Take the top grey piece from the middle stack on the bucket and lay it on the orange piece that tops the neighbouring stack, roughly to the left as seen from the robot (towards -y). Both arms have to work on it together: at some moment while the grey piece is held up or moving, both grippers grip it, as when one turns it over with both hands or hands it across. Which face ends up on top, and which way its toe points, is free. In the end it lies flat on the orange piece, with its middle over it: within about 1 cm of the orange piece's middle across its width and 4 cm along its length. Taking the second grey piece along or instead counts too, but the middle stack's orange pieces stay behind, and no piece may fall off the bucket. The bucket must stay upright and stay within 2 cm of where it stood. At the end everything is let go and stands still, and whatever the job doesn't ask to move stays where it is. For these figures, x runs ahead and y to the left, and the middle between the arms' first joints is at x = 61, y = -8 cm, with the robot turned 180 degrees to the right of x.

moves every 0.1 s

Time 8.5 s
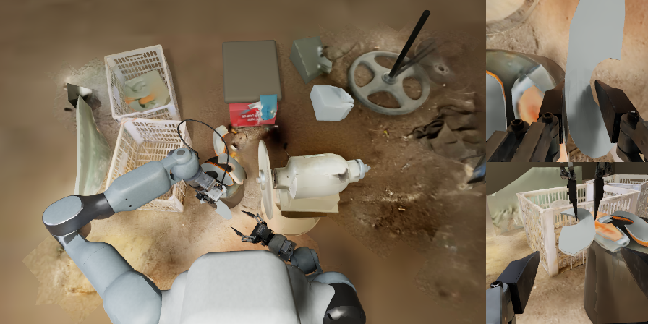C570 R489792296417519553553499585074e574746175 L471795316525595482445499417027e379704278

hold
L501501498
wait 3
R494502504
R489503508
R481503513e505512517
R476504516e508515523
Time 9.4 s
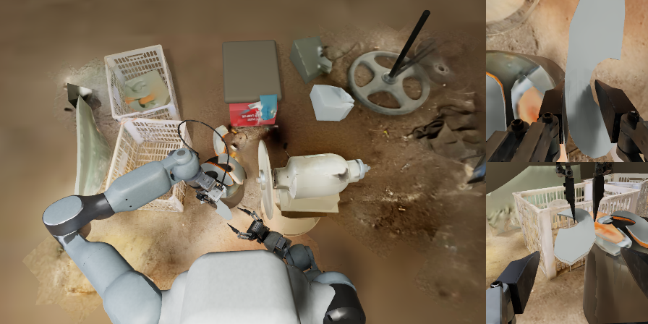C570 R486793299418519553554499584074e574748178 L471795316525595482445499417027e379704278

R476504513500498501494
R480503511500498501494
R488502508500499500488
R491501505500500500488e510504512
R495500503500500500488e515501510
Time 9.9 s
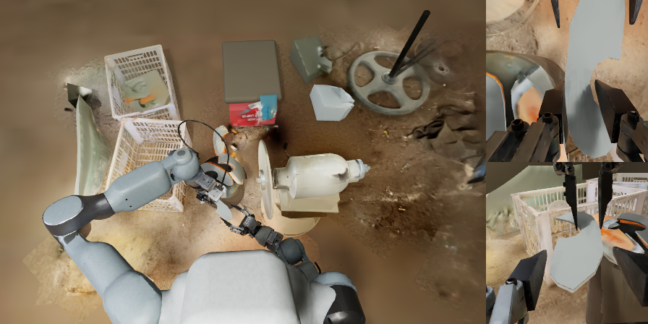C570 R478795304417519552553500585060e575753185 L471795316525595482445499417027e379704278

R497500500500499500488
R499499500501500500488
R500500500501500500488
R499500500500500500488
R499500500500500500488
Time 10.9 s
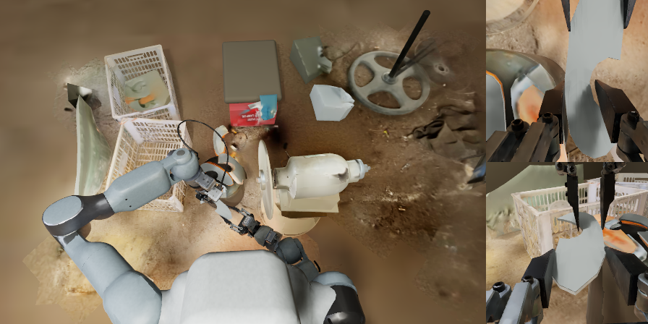C570 R477795304417519552553500585046e577754187 L470795316525595482445499417027e379704278

R487500509500499500528e502508515 L487500510
R493499505500499500521e509504512 L483500516e497488500
R501498499501499500506 L480500522e497486502
R510497492 L477501529501498501490
R516495489 L478502532501497501490
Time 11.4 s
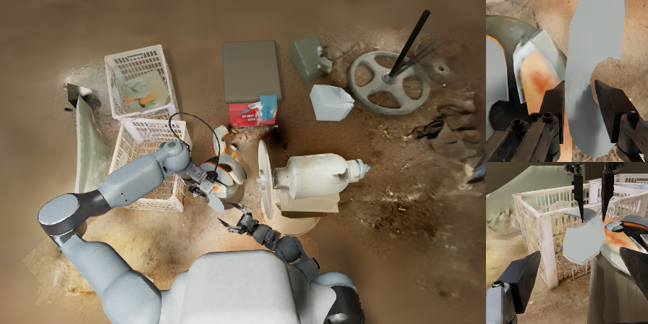C570 R475795305416518551552500585073e580754190 L463796323526595482444499417027e378701278

R524494484500501500500 L483502533501496500490
R529493480 L488502534500496500490
R528494479 L493504533500497500490
R525495482500501499500 L496506531501497500490
R517495487 L498509523e511496513
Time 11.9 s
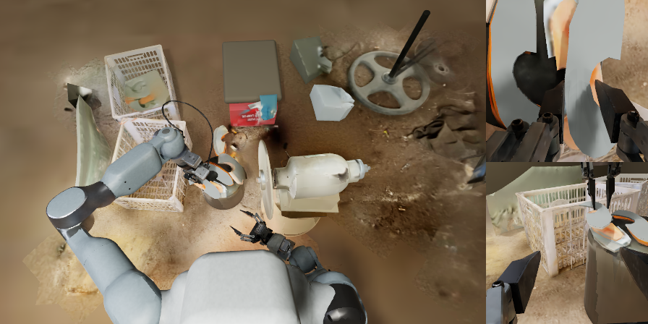C570 R488792296417519553553500585073e588745182 L457798338526595484448499414027e382701282

R511496491 L499512517500498500490e510496511
R505497497 L497513510
R502498499 L498512506
L500508503
L500506501
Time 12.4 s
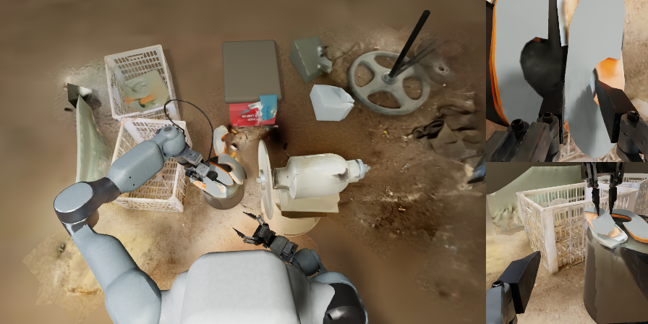C570 R491792294417519553554500584073e590742180 L457804342527595484450499413027e385701285

L500503501
hold
hold
hold
L500500501500500500514
L500500501500500500511
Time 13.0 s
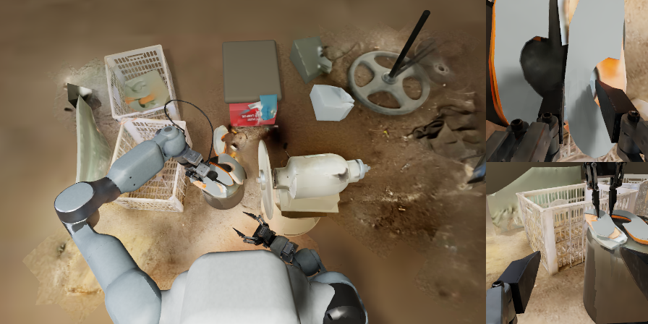C570 R491791294417519553554500584073e590742180 L457804342527595484450500413031e385701286

L500500500500500500509
L500499500
L500495500
L499491500e498489501
L497480502500499500513e496484500
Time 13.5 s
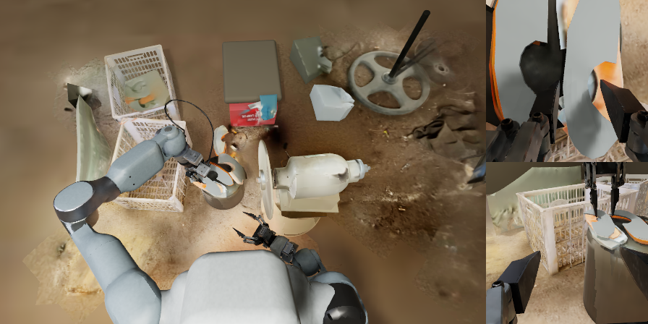C570 R491791294417519553554500584073e590742180 L457802342527595483450499413038e385700286

L493471506501499501513
L490465508501500500530
L489463509501500499523
L490471509501500500515
L493480507
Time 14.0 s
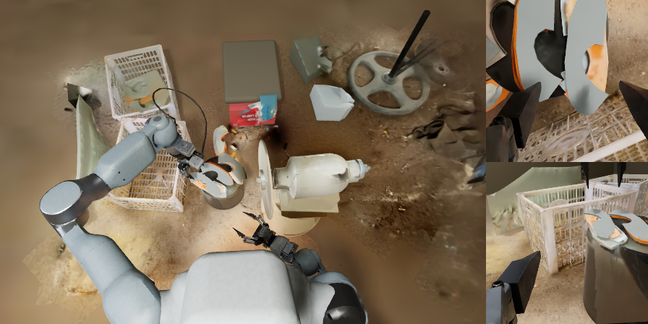C570 R491791294417519553554500584073e590742180 L452788345526595484450499413069e382693284

L497490503e499488501
L499495502e500490501
L498499501
hold
hold
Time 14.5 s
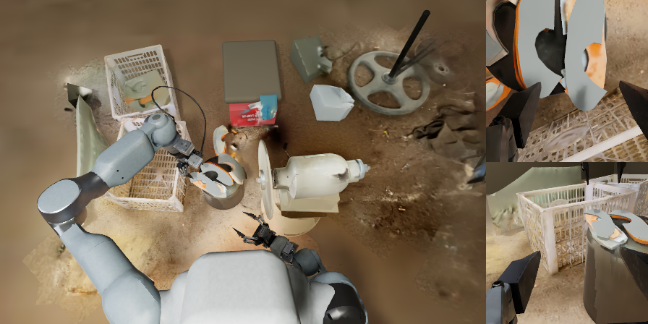C570 R491791294417519553554500584073e590742180 L452787345526595484450499413069e382690285

L500498501
L500498501
hold
hold
hold
hold
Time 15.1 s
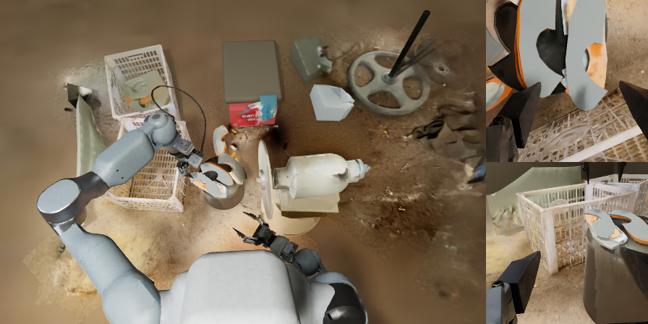C570 R491791294417519553554500584073e590742180 L452787345526595484450499413069e382690285

hold
hold
hold
hold
hold
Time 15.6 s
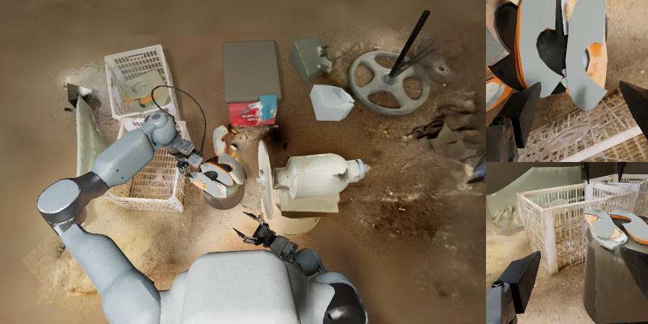C570 R491791294417519553554500584073e590742180 L452787345526595484450499413069e382690285

hold
hold
hold
hold
hold
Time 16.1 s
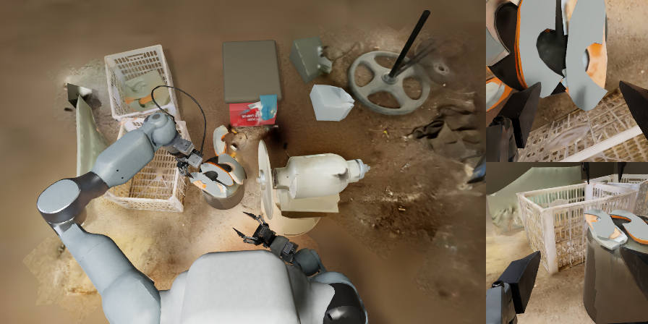C570 R491791294417519553554500584073e590742180 L452787345526595484450499413069e382690285

done
